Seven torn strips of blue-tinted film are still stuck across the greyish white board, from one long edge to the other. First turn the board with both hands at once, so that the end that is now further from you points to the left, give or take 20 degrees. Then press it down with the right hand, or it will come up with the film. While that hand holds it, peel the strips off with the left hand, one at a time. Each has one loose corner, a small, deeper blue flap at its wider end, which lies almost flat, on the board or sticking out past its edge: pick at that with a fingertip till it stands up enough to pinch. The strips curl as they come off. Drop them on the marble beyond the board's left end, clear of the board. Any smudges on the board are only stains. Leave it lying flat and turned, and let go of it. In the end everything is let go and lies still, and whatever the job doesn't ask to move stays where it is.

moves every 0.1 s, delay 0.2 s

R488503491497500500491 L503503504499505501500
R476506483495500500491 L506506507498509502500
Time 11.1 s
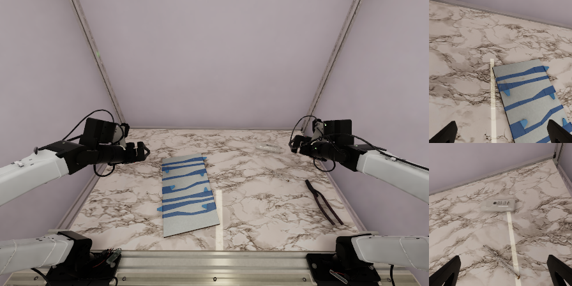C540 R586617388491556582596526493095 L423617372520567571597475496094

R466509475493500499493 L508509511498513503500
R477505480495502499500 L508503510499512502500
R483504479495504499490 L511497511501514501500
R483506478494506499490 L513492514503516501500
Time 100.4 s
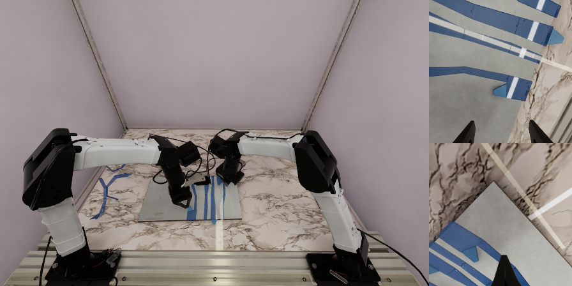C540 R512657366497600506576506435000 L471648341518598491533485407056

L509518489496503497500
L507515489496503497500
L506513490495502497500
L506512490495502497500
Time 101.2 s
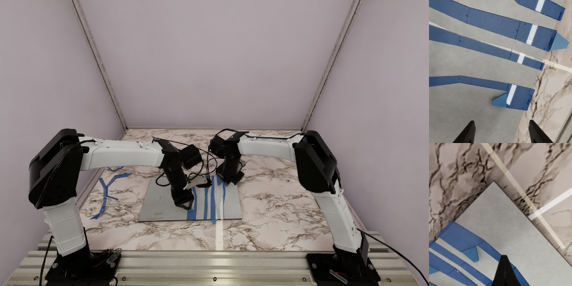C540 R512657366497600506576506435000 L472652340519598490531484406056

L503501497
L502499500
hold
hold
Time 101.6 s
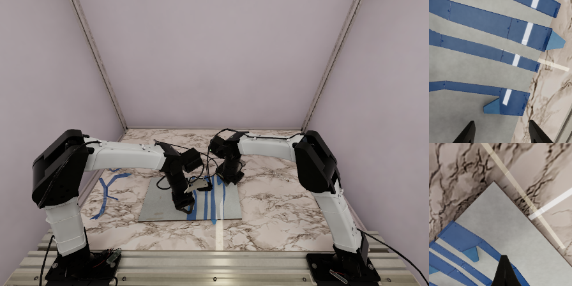C540 R512657366497600506576506435000 L473654338521597486530480407056

hold
R500504500 L501502501
R499508501 L502503502
R499512501 L503505502
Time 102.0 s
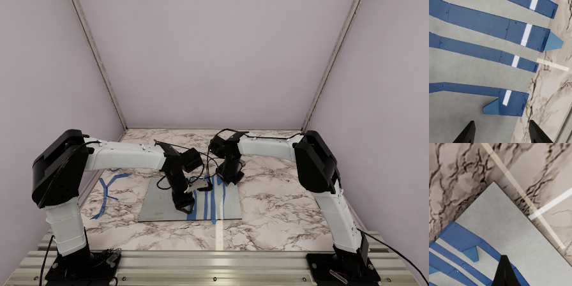C540 R512657366497600506576506435000 L473654338521597486529480406056

R499515501 L504505503
R500519499499500499500 L505504503
R502522497 L504504503
R505527495497500497500 L503503503
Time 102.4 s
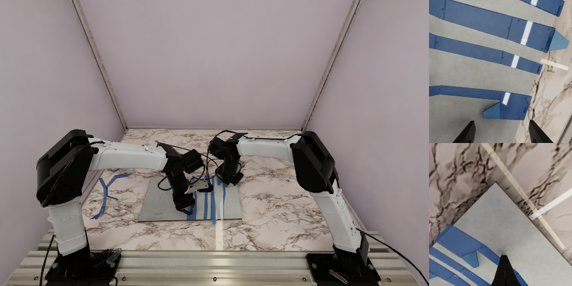C540 R511659367497600506576506435000 L474656338520597485529480407056

R507533493496500496500 L502503502
R508537493495500495500 L501503502
R508537492495500495500 L501503501
R508541492495500494500 L500503500
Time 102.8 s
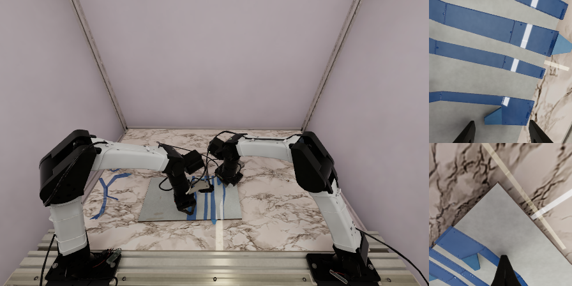C540 R511660367497600506576506435000 L474657339521597486529480406056

R509544491494499494500 L499503500
R510547491494499493500 L499503499
R510549490494500493500 L499503499
R511552490493500493500 L498504499
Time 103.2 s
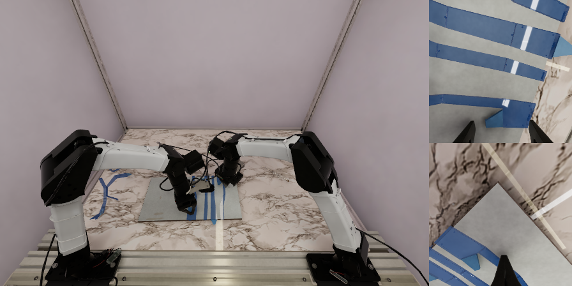C540 R511660367497600506576506435000 L475657339521597486529480406056

R511555489493500492500 L499503500
R511555489493499492500 L499503500
R511555489493499492500
R511555489493499492500
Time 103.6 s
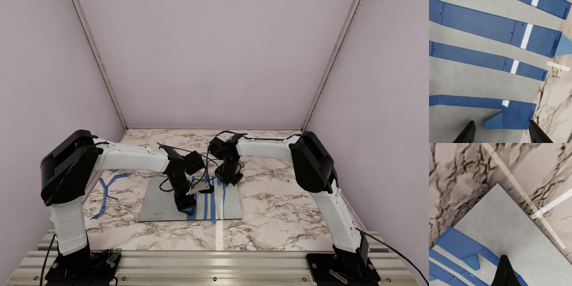C540 R511660367497600506576506435000 L475658339521597486529480406056

R511555489493500492500
R511555489493500492500
R511555489493500492500
R512555489493499493500
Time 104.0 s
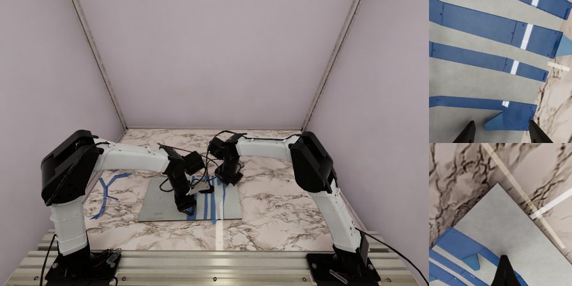C540 R511660367497600506576506435000 L475658339521597486529480406056

R511555489494499493500
R511555489494499493500
R512555489494500492500 L499501500500499500487
R512555489494500493500 L500501500500499500487
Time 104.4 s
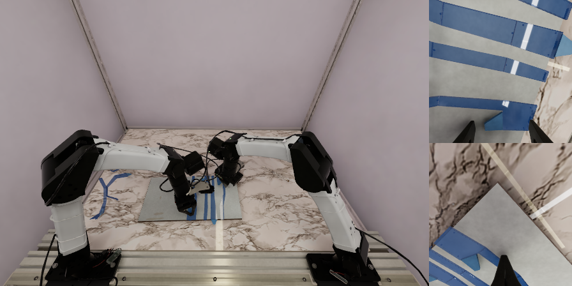C540 R511660367498600505576505435000 L475658339521597486529480406056

R511555489494500493500 L500502500500499500477
R511555489494499493500 L500502500500499500485
R512555489494499492500 L500501500500500500490
R511555489494499492500 L501500498
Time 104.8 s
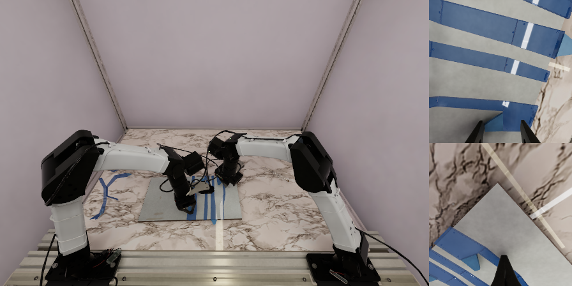C540 R511660367498600505576505435000 L475659339521597487529481406035

R512555489494500492500 L502492498
R511555489494500493500 L502485498499500499500
R511555489494499493500 L502485498499500499493
R512555489494499493500 L503485499500500498493
R512555489494499492500 L503485498499500498495
R512555489494500492500 L504485496498500498500
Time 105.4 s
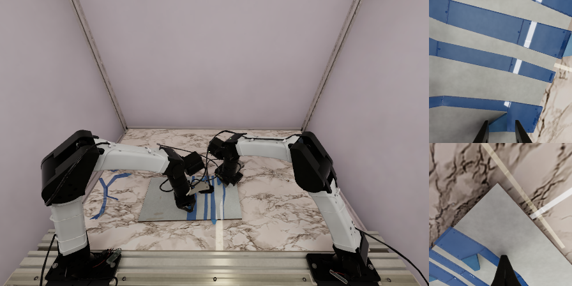C540 R511660367498600505576505435000 L474659340520597489529483406026

R511555489494500492500 L504485496498500498500
R512555489494500492500 L504485496498500498500
R512555489494499492500 L503489496498500498492
R512555489494499492500 L503494496498500497492
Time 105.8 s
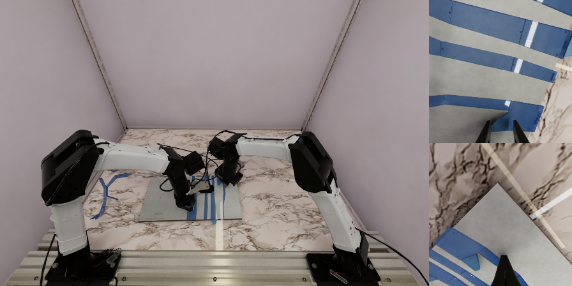C540 R511660367497600505576505435000 L474659340520597489530483406024

R511555489494499492500 L503496496499500497495
R512555489494500492500 L502499498
R512555489494500492500
R511555489494499493500
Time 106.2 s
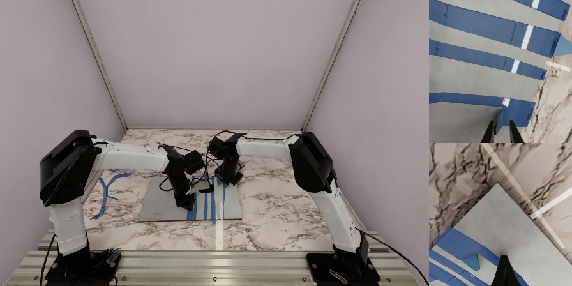C540 R511660367497600505576505435000 L475657339521597487529481406016

R512555489494499492500 L500499502
R512555489494499492500 L500499502
R512555489494500493500 L500500502
R512555489494500492500 L499501502
R512555489494500492500 L499502502
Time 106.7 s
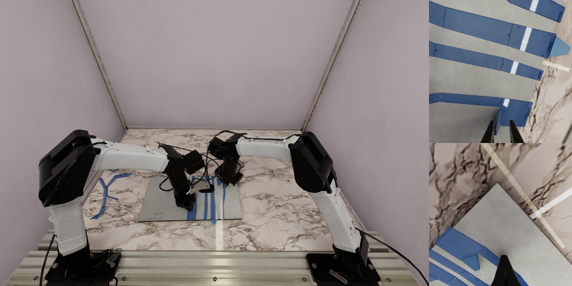C540 R511660367497600505576505435000 L475657338521597486529480406016

R511555489494499492500 L500502502
R511555489494499493500 L501501503
R512555489494499492500 L501501503
R512555489494499492500 L500500502
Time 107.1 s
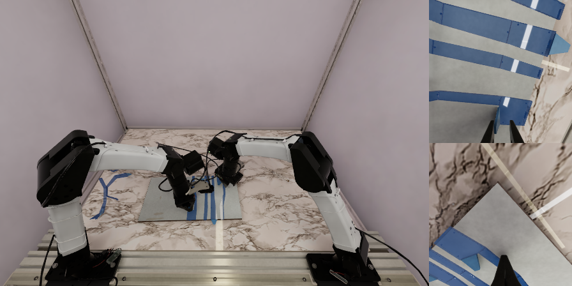C540 R511660367497600505576505435000 L475657338521597486529480406016

R512555489494500492500 L500501502
R511555489494500492500
R511555489494500493500
R511555489494499492500 L499501500500500501484
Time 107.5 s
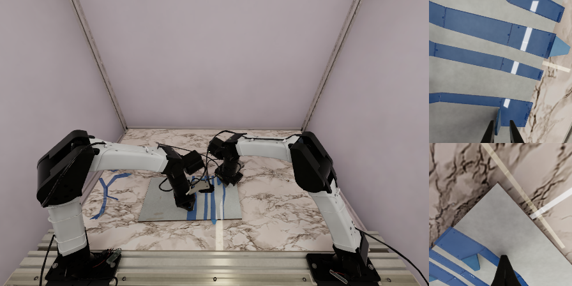C540 R511660367497600505576505435000 L475657338522597487529481406016

R512555489494499492500 L499501500500500501484
R512555489494499492500 L499501500500500501494
R512555489494499492500
R512555489494500492500
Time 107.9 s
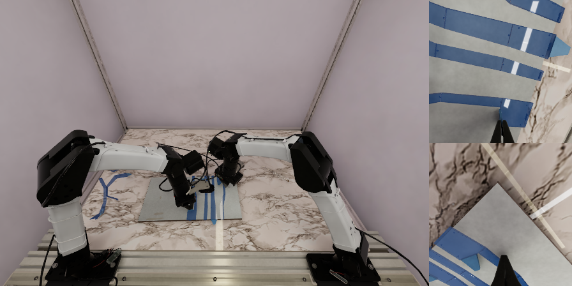C540 R511660367497600505576505435000 L475657338522597487529481406002

R512555489494500492500
R511555489494500492500 L499493501501500499499
R512555489494499492500 L499485502502500498499
R512555489494499492500 L499477502503500496499
R512555489494499492500 L500470502504501495499
R511555489494499492500 L500464503505501494499
R511555489494500492500 L500462504506501493499
R512555489494500492500 L497456501506501490500
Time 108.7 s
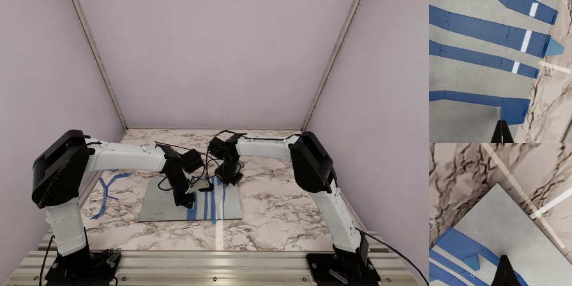C540 R511660367497600505576505435000 L475654339523597489529482406002

R512555489494500492500 L495456502507501489500
R512555489494499492500 L480458502508502488500
R512555489494499492500 L465462499508502488500
R512555489494499492500 L455474495506503492500
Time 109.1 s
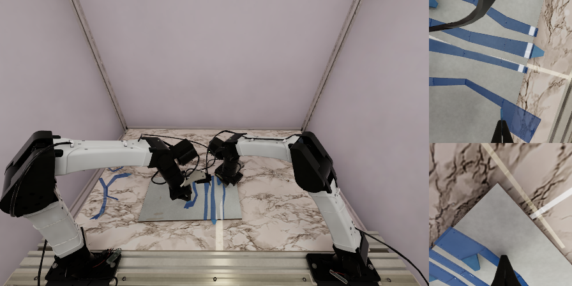C540 R511660367497600505576505435000 L474642340532595497529487405001

R512555489494499492500 L455482494504504495500
R512555489494500492500 L458489492502506498500
R512555489494500492500 L470497492500506500500
R512555489494500492500 L469497490499506500500
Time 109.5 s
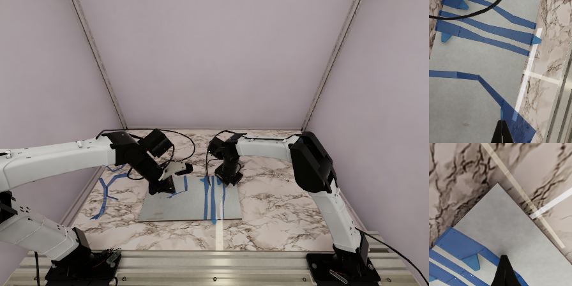C540 R511660367497600505576505435000 L460632340540592506530493405001

R512555489494499492500 L466496490500506500500
R512555489494499492500 L458494490500506499500
R512555489494499492500 L467494491500506499500
R512555489494499492500 L469496489500507499500
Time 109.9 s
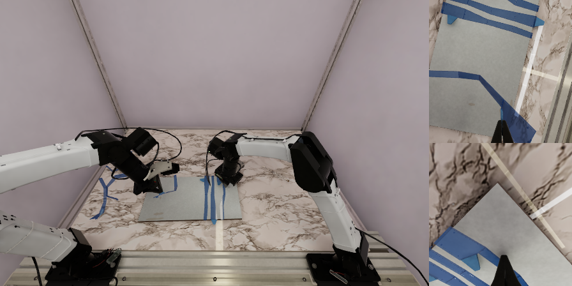C540 R511660367497600505576505435000 L449631339539592507530494405001

R512555489494500492500 L468499487499508499500
R512555489494500492500 L460499487498507499500
R512555489494500492500 L469498489499506499500
R512555489494499492500 L470499487499508499500
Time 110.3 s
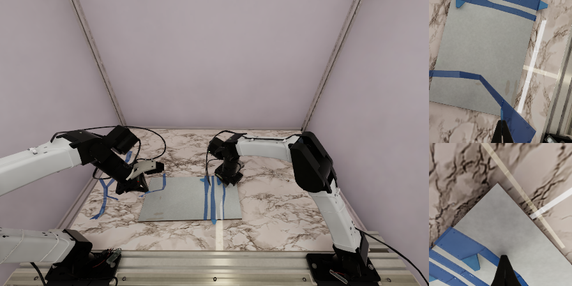C540 R511660367497600505576505435000 L437629339539592509530497405001

R512555489494499492500 L469502486499509499500
R512555489494499492500 L462502486499508498500
R512555489494499492500 L471501488499507498500
R512555489494500492500 L474501487499509498500
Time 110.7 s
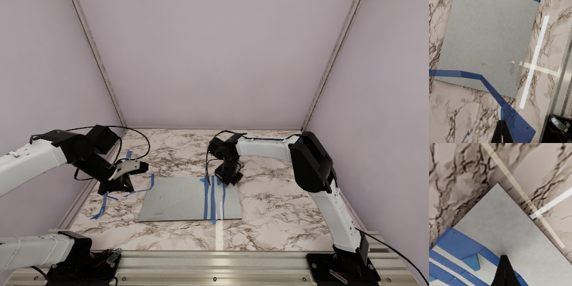C540 R511660367497600505576505435000 L425628338538592511530498405001

R512555489494500492500 L472502486499510497500
R512555489494500492500 L465503487499508497500
R512555489494499492500 L473502488499508497500
R512555489494499492500 L476504487498510496500
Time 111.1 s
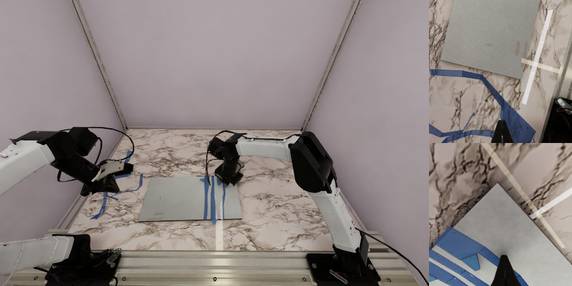C540 R511660367497600505576505435000 L413628337537592512531501405001

R512555489494499492500 L475505488498511495500
R512555489494500492500 L469506490497508495500
R512555489494500492500 L471513491494508495500
R512555489494500492500 L480517492491509496500
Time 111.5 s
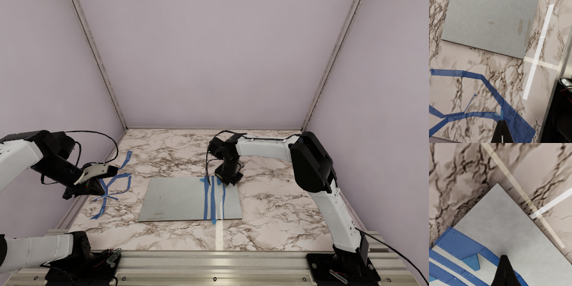C540 R511660367497600505576505435000 L403629335537592512529501404002

R512555489494499492500 L484519494490509497500
R512555489494499492500 L489519494489508498500
R512555489494499492500 L492518495490506498500
R512555489494500492500 L493517496491504499500
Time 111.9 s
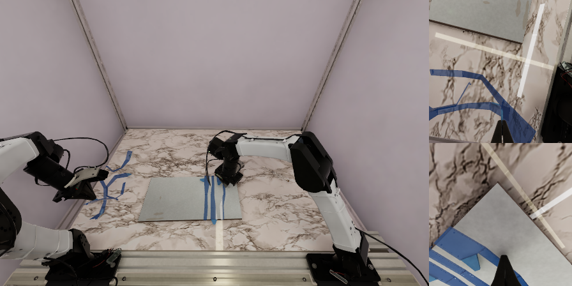C540 R511660367497600505576505435000 L394635333540591503527491404002

R512555489494500492500 L494515496492503499500
R512555489494499492500 L496513495493502499500
R512555489494499492500 L497512495493502499500
R512555489494499492500 L498512494492502498500
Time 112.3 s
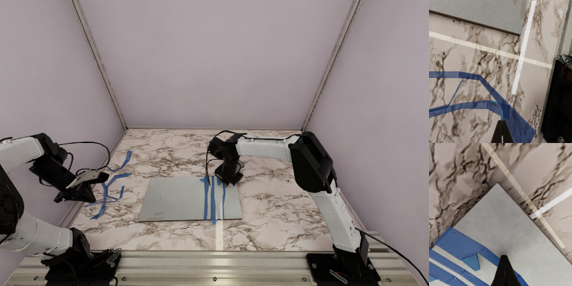C540 R511660367497600505576505435000 L392639333540591495524484404002

R512555489494500492500 L497513494492502498500
R512555489494500492500 L498512494492502498500
R512555489494499492500 L499508494494502499500
R512555489494499492500 L500505494495501499500
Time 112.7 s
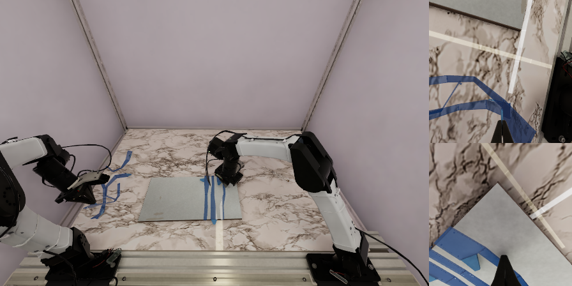C540 R511660367497600505576505435000 L391642333541591491524480405002

R512555489494499492500 L501503494496501498500
R512555489494500492500 L502503493496501498500
R512555489494500492500 L502503493496501498500
R512555489494500492500 L502503494496501498500
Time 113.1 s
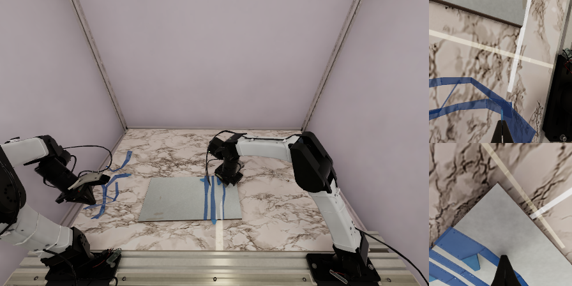C540 R511660367497600505576505435000 L390643333540591490524479405002

R512555489494499492500 L501501495497501498500
R512555489494499492500 L501500496
R512555489494499492500 L501499497
R512555489494499492500 L502498497
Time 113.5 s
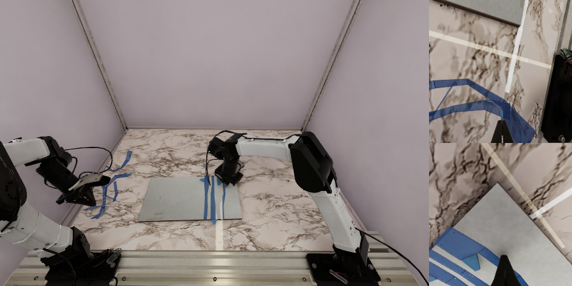C540 R511660367497600505576505435000 L390644332541590487523476406002

R512555489494500492500 L502499497
R512555489494500492500 L502499498
R512555489494500492500
R512555489494499492500
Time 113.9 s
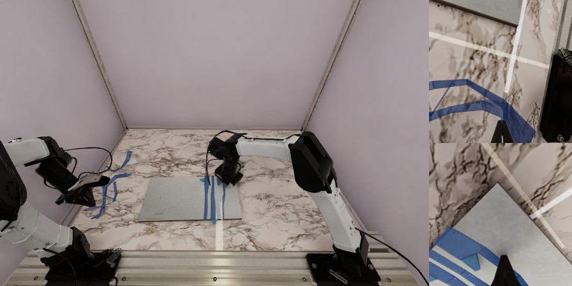C540 R511660367497600505576505435000 L390644332541590486523475406002

R512555489494499492500
R512555489494499492500
R512555489494500492500 L500500500500500500525
R512555489494500492500 L500500500500500500525
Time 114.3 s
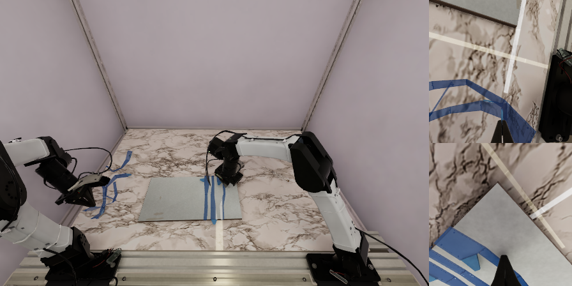C540 R511660367497600505576505435000 L390644331542590486522475406002

R512555489494499492500 L500500500500500500519
R512555489494499492500
R512555489494499492500
R512555489494500492500
